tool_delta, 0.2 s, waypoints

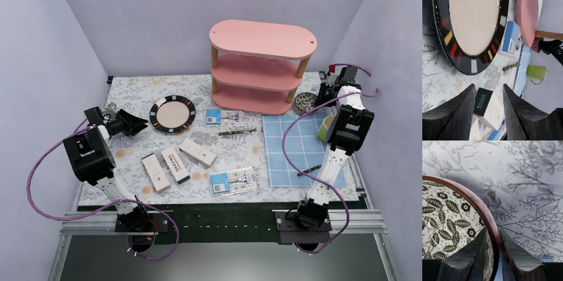R 483 909 721, -11 80 59, 98 19 -7, 11. L -313 854 585, 63 38 68, 36 -91 19, 26. Camera 943, -2 87 50, 100 2 0

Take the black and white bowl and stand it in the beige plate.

R501502492498499500489 L439553511520494523508
